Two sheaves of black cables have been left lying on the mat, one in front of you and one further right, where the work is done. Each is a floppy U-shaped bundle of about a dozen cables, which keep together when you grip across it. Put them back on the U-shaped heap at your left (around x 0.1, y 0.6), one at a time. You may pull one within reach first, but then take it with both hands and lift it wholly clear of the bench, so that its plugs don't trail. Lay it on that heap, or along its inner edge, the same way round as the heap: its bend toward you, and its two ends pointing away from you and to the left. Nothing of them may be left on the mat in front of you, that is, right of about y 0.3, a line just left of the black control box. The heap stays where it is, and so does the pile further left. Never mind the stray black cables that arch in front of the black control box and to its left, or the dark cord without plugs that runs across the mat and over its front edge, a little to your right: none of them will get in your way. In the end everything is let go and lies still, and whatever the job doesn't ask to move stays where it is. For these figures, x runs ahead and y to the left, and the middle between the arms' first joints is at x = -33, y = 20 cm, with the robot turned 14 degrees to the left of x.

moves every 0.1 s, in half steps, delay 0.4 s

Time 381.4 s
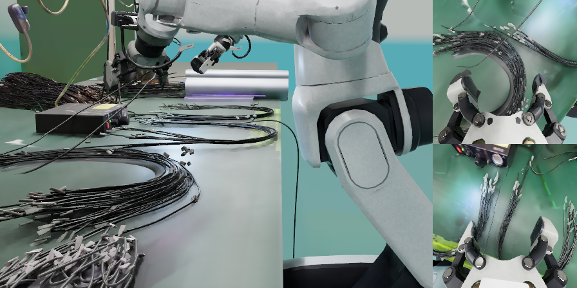C512 R484541687435574483478504598111e597512673 L458535541465572559590508544110e548498470

R508512480499504491500e507488514 L515512526492536496495e443470502
R506510484500504493500e508484519 L516512520491538497495
R509514482502502492500 L516514523493538497495
R509514482502504492500 L514514522492538498500e411378478
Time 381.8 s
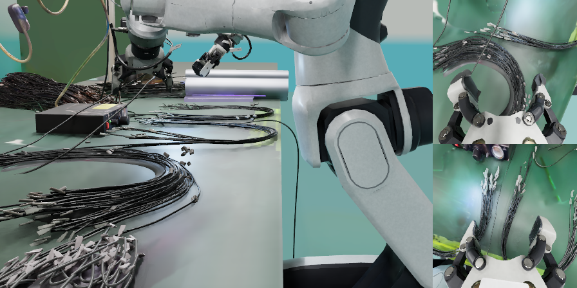C512 R485543685438577485481504598107e599510674 L461537545483576562598506520109e540497471

R509514482502504492495 L514520510487538502500
R507512481500504493495e503486519 L515520512487540506500e418390514
R507512481497504492500e502482525 L515520512488540508500
R509514482499502491500 L513520515489538509500
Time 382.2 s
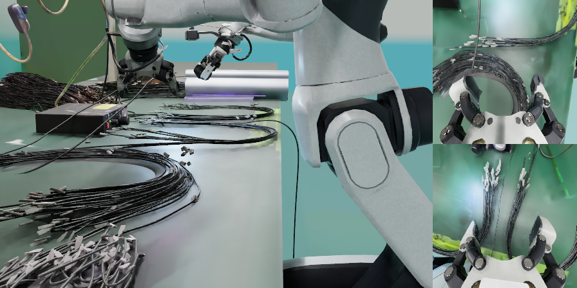C512 R487546681443581488486505599107e600508677 L464540552504578562599503490104e526485471

R509514482499504491500 L515520519491538508500
R508512480500504493500 L519518521492540506500e450452551
R507510481500504493500e497484524 L517518522492538506500e452460554
R507510481499504491500e495480532 L513520520491538508500
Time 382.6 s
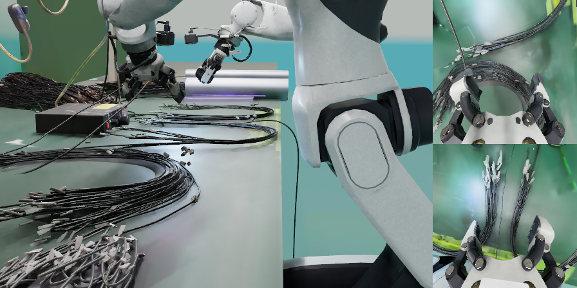C512 R488548678447584489489506599103e600507679 L467543556516582555594505466103e512467472

R509514482499502491500 L514520522491538508500
R509514482500504493500 L519518525493538507500
R508512483500504493500 L518518524494538506500
R505510479499504491500e488482529 L518518524493538504500e470470566
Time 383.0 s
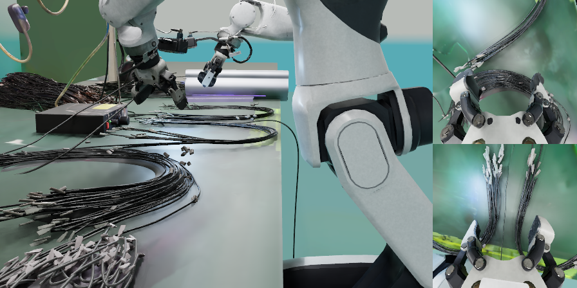C512 R490551674452587491494507600103e599506681 L471548561526586543578507438103e501458483

R505510482500504493500e486478536 L517518525493538507500e468462574
R508512483500502493500 L513518520492540510500
R509514482499504491500 L515520519491538508500
R506512484500504493500e482486524 L516520523493536507500
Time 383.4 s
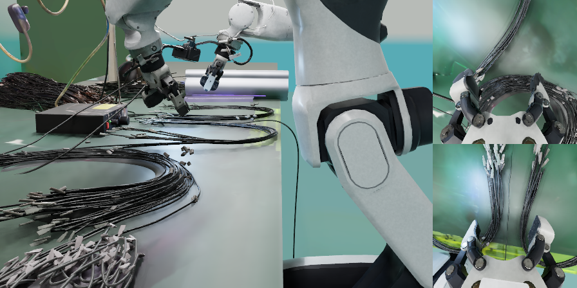C512 R492554671457590492498508600103e597505684 L475551567533589532558508419103e495456493

R504510485500504493500e482480531 L516516523494534506500e487470578
R508510487500502493500 L512514518494530506500e491466576
R507508488499502496500 L506510508493526507500
R503504493 L501506504495514503500
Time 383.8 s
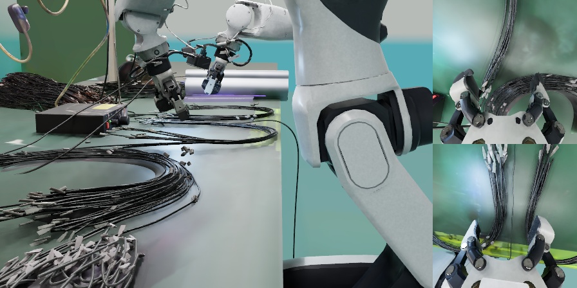C512 R494556668462592493501508600103e595503688 L477555571534592519536506407103e491452505

R501504494499502498500e488480525 L502506506498510501500
R501504494e484474530 L502506506498512504500e502484535
R505506497501500494500 L504508507498512504500e501480540
R506506494 L503506505497514502500
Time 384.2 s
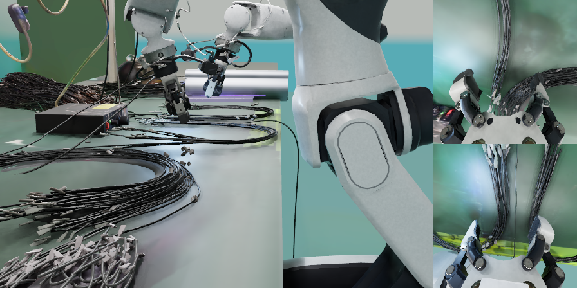C512 R495558665465594493504508600103e592500692 L481558576534594508514504401103e489447519

R499502496 L501504502498508501500
R502502496e491486516 L501504504499508503500
R502504496501502497500e489482519 L503504505498510504500
R503504498 L503502505498506501500e503492522
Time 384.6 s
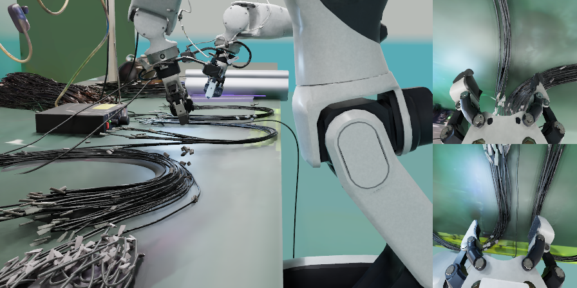C512 R495559664467594494506509599103e590497696 L482559578533594504505503400103e489446525

Le503492515
L495500496
hold
hold
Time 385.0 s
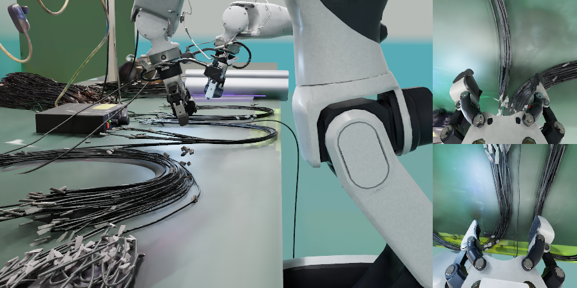C512 R496560664468595494507509599103e589495698 L482560579532595502500502400103e489445528

hold
R507500496500504500500 L503504501499502503500
R512498492500508500500 L506510501
R521498481499514498500 L513520501499502506500
R528496474498520497500e504498499 L517530501499502510500
R533496466497522495500e503500498 L526536502501504509500
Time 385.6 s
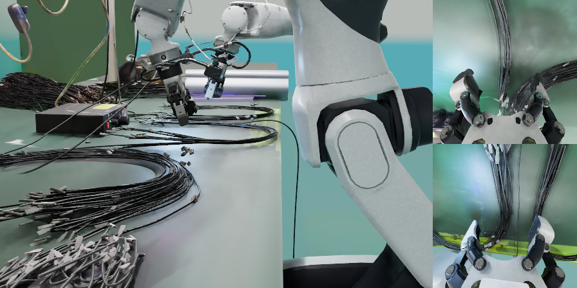C512 R496559664468595494507509599103e588495698 L482560579531595501499501400103e489445529

R532496469499520496500 L526534502500504507500e501508512
R524496474498516497500 L520526501500502507500e501504516
R515496480499512498500 L513524498499502506500
R512496485500510500500 L508520497499502503500
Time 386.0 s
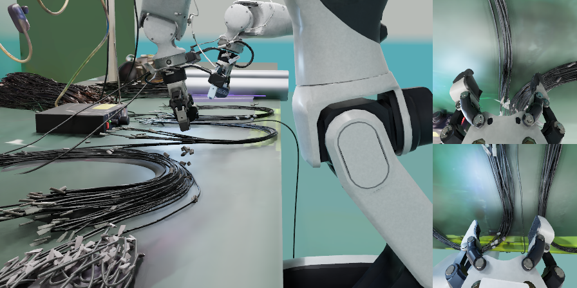C512 R500559660470595498520509598103e589496697 L483564579525597500497501400103e489446530

R510496486499506498500e507512486 L510520501499502503500
R508498490499506498500e509514484 L507516500
R502498492 L509516499
R501498494 L506516498
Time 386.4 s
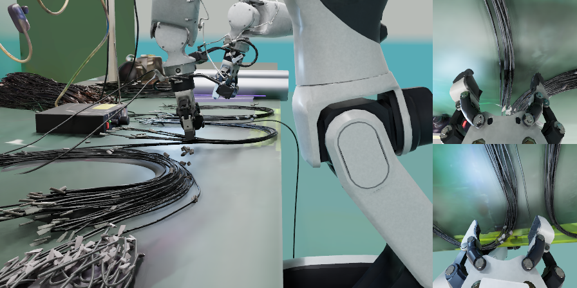C512 R504558657472596501531509595103e589496697 L486568580520598500496501400103e490447531

R501498497 L504514499501500502500
L503510501e502498511
Re509508489 L506508498e502498513
Re510510486 L501508497
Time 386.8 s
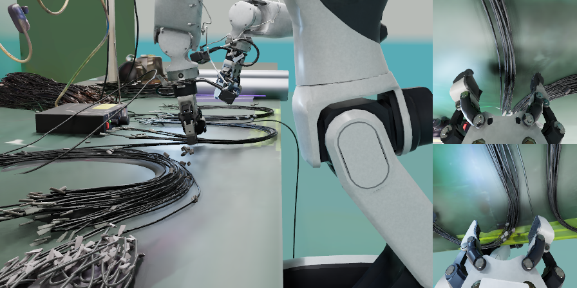C512 R506558654473596501535509593103e590498695 L487572580519598500495501400103e490449532

L499504498498500501460
L500502500500500500460
L502502499499500498460
L502502499500500500460
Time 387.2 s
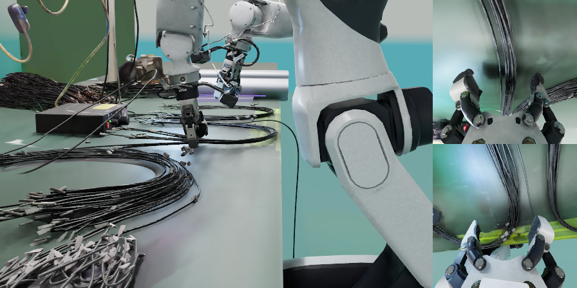C512 R506558654473596501535509593103e591499694 L488574580518598501495501400103e490450533

L502502499500500500460
L503502498499500498460
L502502499500500500470
L500502500500500500483
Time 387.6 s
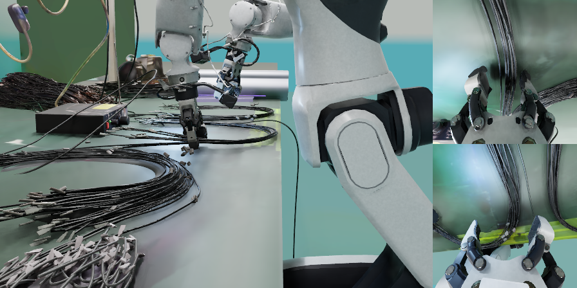C512 R506558654472596501535509593103e591499693 L487574580518598500495501400053e490450534

L500500500500500500488
L500500500500500500488
L500500500500500500488
hold
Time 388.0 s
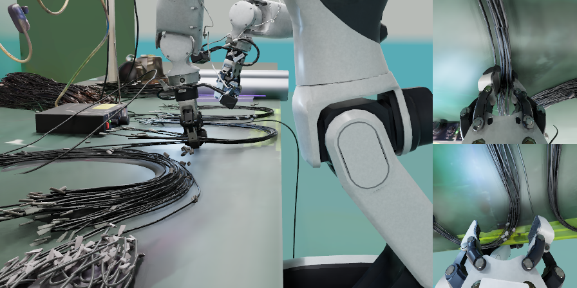C512 R506558654473596501535509593103e591500693 L487574580518598500495501400013e490450534

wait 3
L501488502499496498490
L505476504499494498490
L511450512499488496490
L514430517500482493490
L516410523500478493490
L518398524499476491490
L519392525500478493490e515414497
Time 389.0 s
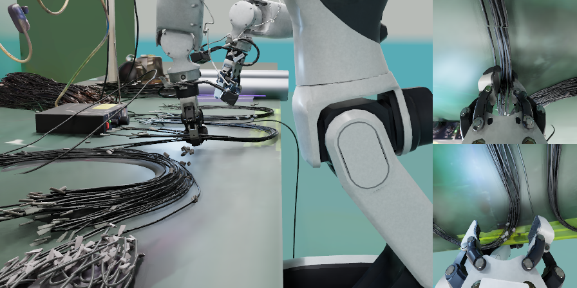C512 R506558654473596501535509593103e591500693 L489571580520598500499500400013e490448533

L518392527501480494490e522404504
L516394523500484500490
L517394522500486500490
L521392524502488499490
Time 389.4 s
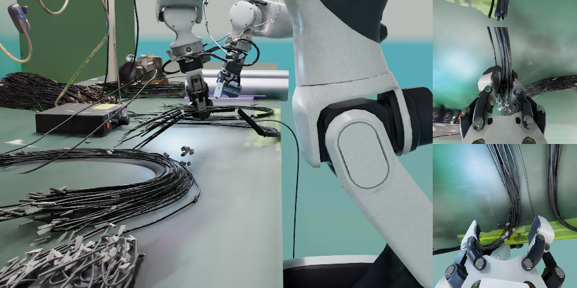C512 R506558654473596501535509593103e591500693 L493556583526597502513498401013e490439529

L519394525503488501490e550406510
L522394526501488502490e560404518
L517396522499488503490
L520396523501488502490
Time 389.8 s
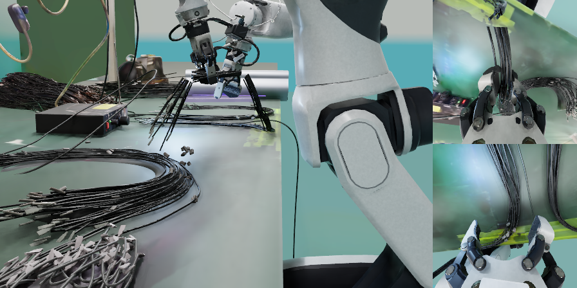C512 R506558654473596501535509593103e591500693 L498533588529595506528497404013e496420529

L521394524501488502490
L518404524501490502490e572434510
L514418522501492502490e568444512
L508442512499494503490
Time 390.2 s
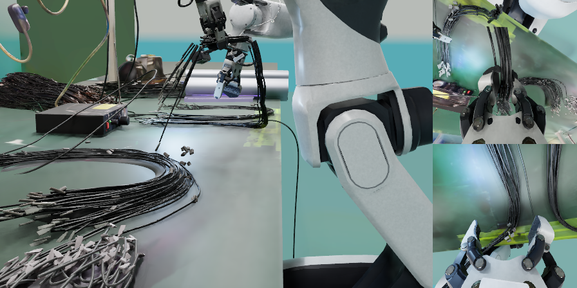C512 R506558654473596501535509593103e591500693 L503514592530595509536497407013e505405530

L504460509501496502490
L503480505
L498492501
hold
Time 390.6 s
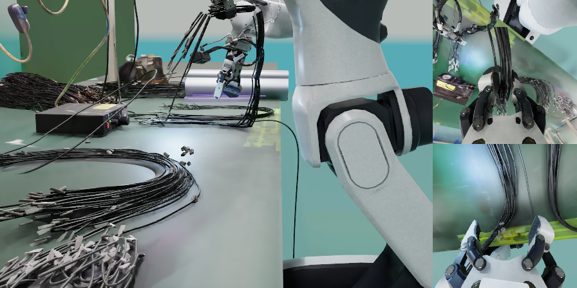C512 R506558654473596501535509593103e591500693 L508496597530595512544497410013e517393531

hold
hold
R504504495500502500500
R507508488499504503500
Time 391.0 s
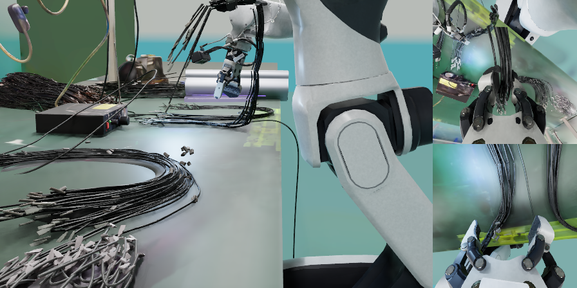C512 R506558654473596501535509593103e591500693 L508491597529595512545498411013e521390531

R517516474
R523522466501504502500
R529530457502506503494e538532441
R532534447499508503494e550532428
R525524462
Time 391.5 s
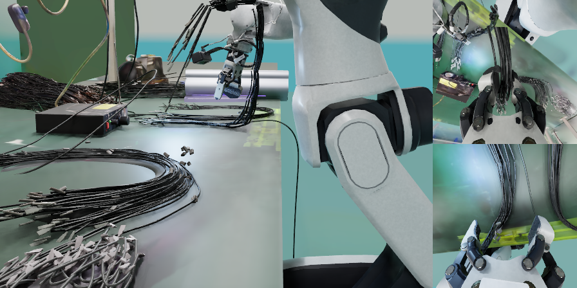C512 R506559653471596502536509593103e593501691 L508491597529595512545498411013e521390531

R521524474497502499493
R520528479501502502493e541508443
R527532475500502500495e548510432
R516520484
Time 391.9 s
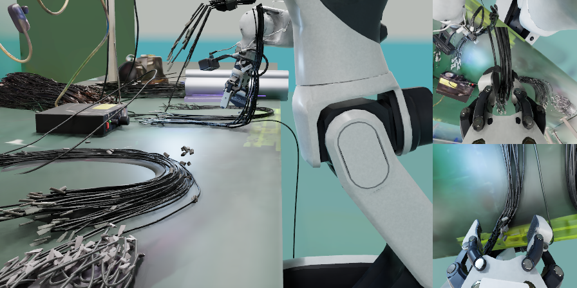C512 R511564645469595505540509591098e599505681 L508491598529595512545498411013e521390531

R513518491499502498492
R511518495500500500492e527502451
R513518491499500498495e533502437
R513516494
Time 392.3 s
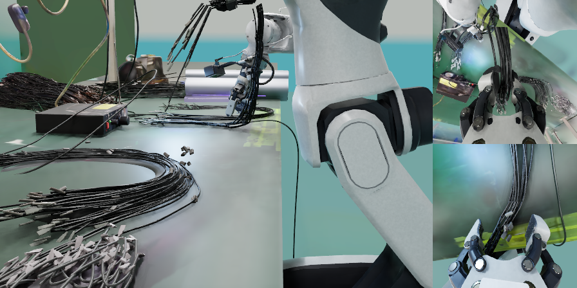C512 R514568641467594505541509591091e606507673 L508491598529595512545498411013e521390531

R509514496
R508510497e518498459
R507510496e520498448
R508512497
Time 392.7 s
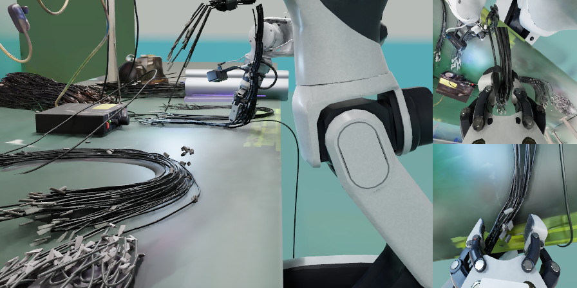C512 R516572640468595505541509591083e611507663 L508491598529595513545498411013e521390531

R508512497
R506508498
R505504497500500500460e508498476
R503502498500500500460e506498477
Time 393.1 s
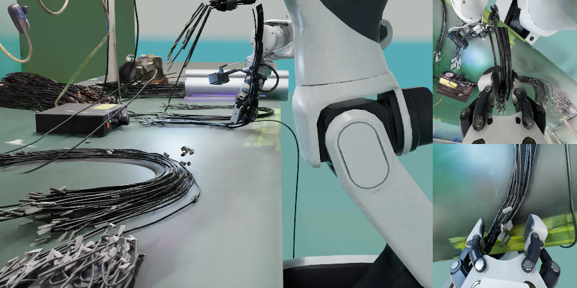C512 R517573639468595505541509591083e614507657 L508491598529595513545498411013e521390531

R502502499500500500460
R498502501500500500460
R500502500500500500461
R500502500500500500476
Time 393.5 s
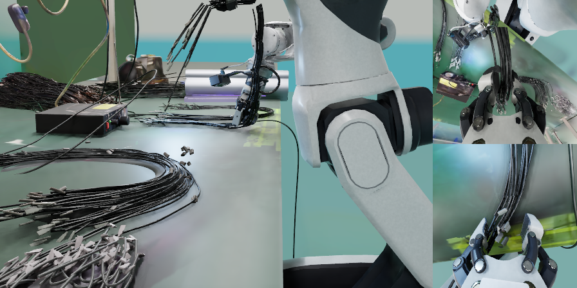C512 R518575639468594505541509591061e615506654 L508491598529595513545498411013e521390531

R500500500500500500486
R500500500500500500488
R500500500500500500488
R500500500500500500488
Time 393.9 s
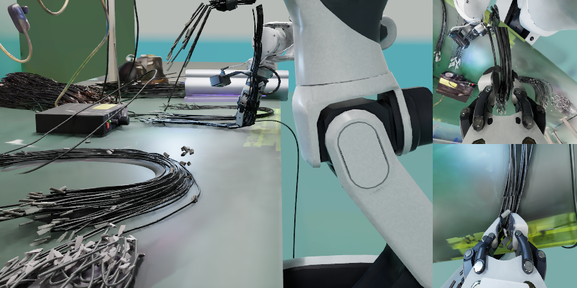C512 R518575639468595505541509591015e615506653 L508491598529595513545498411013e521390531

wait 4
R496496501 L497502499
R492492498500498500490 L495502496501496502490
R482482498498494501490 L489504491502494503490e518490502
R473474496498490504490 L484504484502494503490e520488501
R463462496496488505490e477518506 L477508477502490503490
R459458493496486505490e470522508 L475508473505488504490
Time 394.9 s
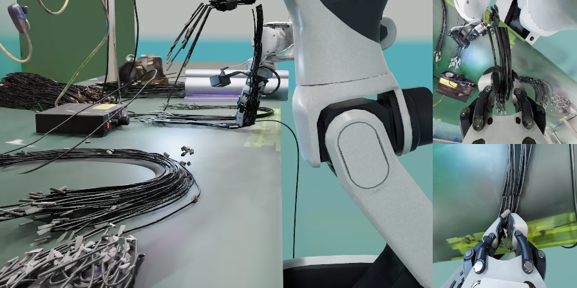C512 R518575639468595505541509591013e615506653 L508491598529595513545498411013e521390531

R448448494496486508490 L470508470506486506490
R445446493496484508490 L467508469506484506490e514490486
R442442493496484508490 L468510466505484504490e517490489
R442442493496482508490 L467510465505484504490
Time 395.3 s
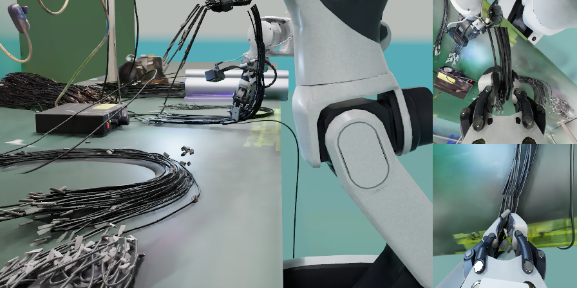C512 R515571638468595501535511593013e612509655 L505491595527595516550501413013e524388531

R441440494496482508490e423518571 L467510465506484506490
R442440496496482508490e401492632 L466508467506484506490
R443438497499480510490 L466508467506484506490
R444440499501482512490 L464510468506486506490
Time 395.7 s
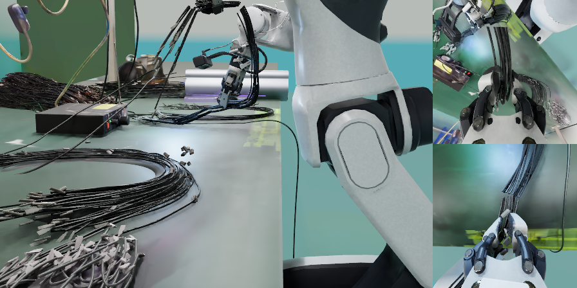C512 R505560635465594493523516596013e601515661 L498493588521595524560507420013e526387526

R460456498499488510490 L477508477505490504490
R464456497499488510490 L477508477503490505490
R459448493497484509490e447478543 L471510474504488507490e501500487
R460450498498486511490e450476543 L472508476506490506490
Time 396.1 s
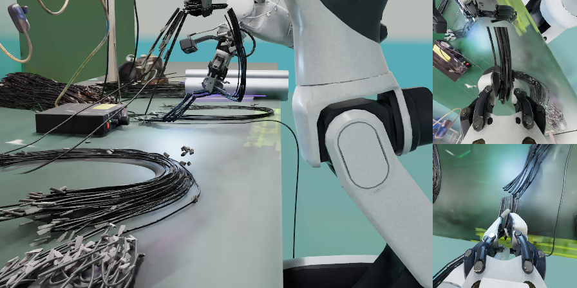C512 R494549634463591484510521597013e584514679 L491495582514594530568513428013e527386521

R458448499499488513490 L472508476506490506490
R458442495497486514490 L468510473504488507490
R456438496498486516490e456478527 L469512472504488507490
R456438496497486514490e456470535 L468512473504490507490
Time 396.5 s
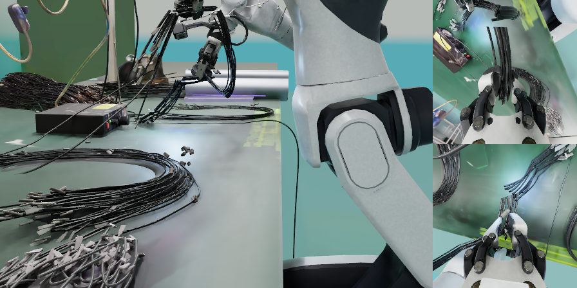C512 R487539632459589478499523597013e574511686 L486496577508593535572519434013e527387517

R455438497498484516490 L466512470504490507490
R456440496497484517490 L467512472504488507490
R457440490497484517490e463474520 L466512470504488507490
R455436487495484518490e457466526 L464512468504490507490e489514466
